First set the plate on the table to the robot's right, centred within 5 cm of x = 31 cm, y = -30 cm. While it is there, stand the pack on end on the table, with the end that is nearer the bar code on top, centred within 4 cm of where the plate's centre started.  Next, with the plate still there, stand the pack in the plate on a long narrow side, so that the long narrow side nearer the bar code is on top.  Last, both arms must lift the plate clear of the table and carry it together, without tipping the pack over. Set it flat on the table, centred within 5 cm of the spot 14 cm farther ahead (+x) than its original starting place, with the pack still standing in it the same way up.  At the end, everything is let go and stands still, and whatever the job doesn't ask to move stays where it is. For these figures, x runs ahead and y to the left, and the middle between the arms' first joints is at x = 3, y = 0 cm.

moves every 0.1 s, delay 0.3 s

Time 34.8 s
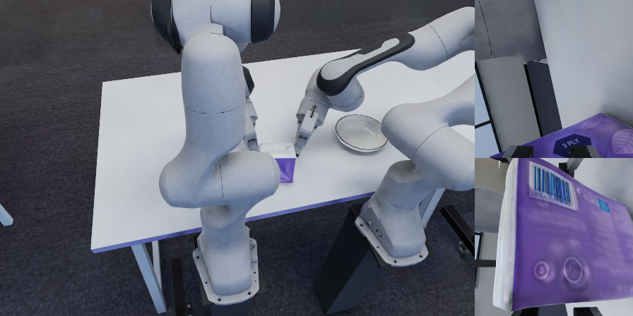C548 R549685418464549421508586550022e665594434 L519686416532547417509585552023e494563391

R534477495500505498500 L476498508502498496520
R540483495500508496500 L482498507505497494508
R545486495500511495500 L487498506507496493500
R549490497500513493500 L491499505509494492500
R550495499500515491500 L493499505512492491500
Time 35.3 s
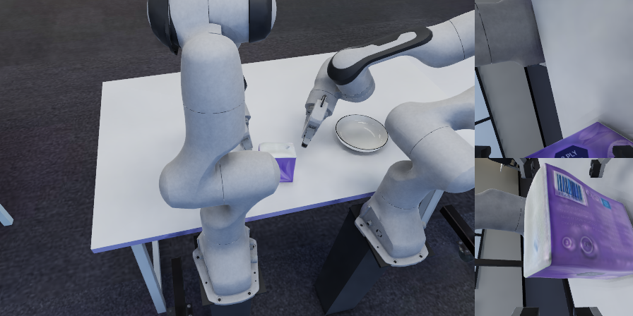C548 R556677422461549422507586550022e672592423 L514686417536546419510584553077e493563391

R549498499500515490500 L493500505513491490500
R549501499501515489500 L493499504514491490500
R547503499501514489500 L493499504514491490500
R546504499500514489500 L493499505514491490500
R545505499500514490500 L493499505513491491500
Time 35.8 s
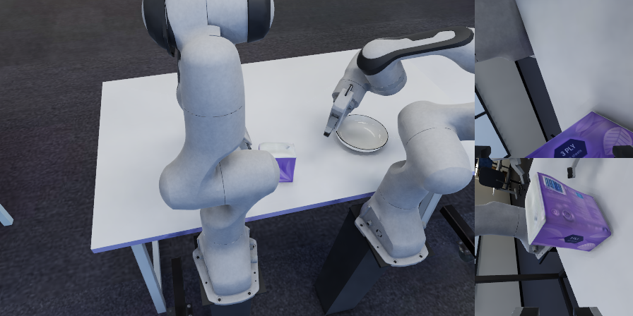C548 R573672429450551430519585549022e681589398 L514686417547548426517577561077e492562388

R544505500500514490500 L493499505513491491500
R543505501500515490500 L493500505513491491500
R543505502499515490500 L493500505514491490500
R543505504499515490500 L493500505514491490500
R543506505499514490500 L493499505513491490500
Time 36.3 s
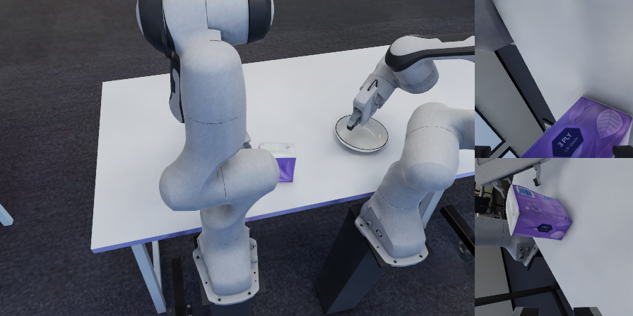C548 R591672435441557443535582546022e682588377 L515686417561550438520565573077e491560383

R543506505499514489500 L493499505513491490500
R542507505499514489500 L493499505513490491500
R542508505498514490500e487497475 L493500505513490491500
R542509505498514490500e488497479 L493499505513491491500
R542509505497514490500 L493499505513491490500
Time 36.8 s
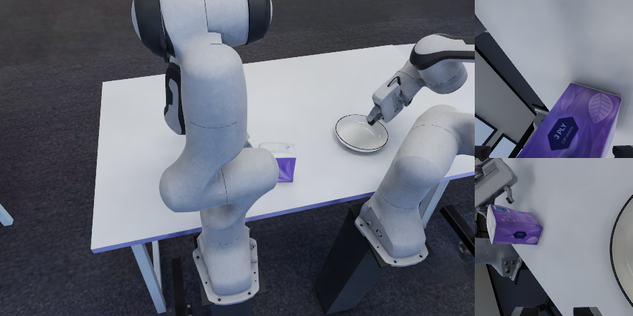C548 R608672442435563457549578539022e678588362 L515686417574548452521550584077e491559380

R542510506497515491500 L493499506513491490500
R542510506497515491500 L493499506513491490500
R542512507497515491500 L493499505513491490500
R542513508497515491500e491494494 L493499505513491490500
R542514509498515491500e492493497 L493498505512491489500
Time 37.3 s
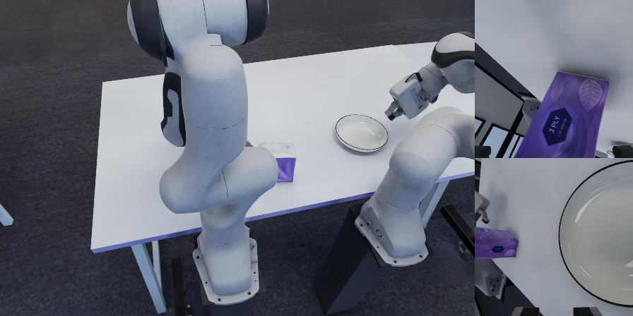C548 R625673449433569471562572531022e675588355 L516686417584543467518535592077e489559378

R541514509498516491500 L494498505512491489500
R541513510498516491500 L494498506511491488500
R527511503497511492500 L494498506508494490500
R525511502496510492500 L494498506507494490500
R522512502496509492500 L494498506507495490500
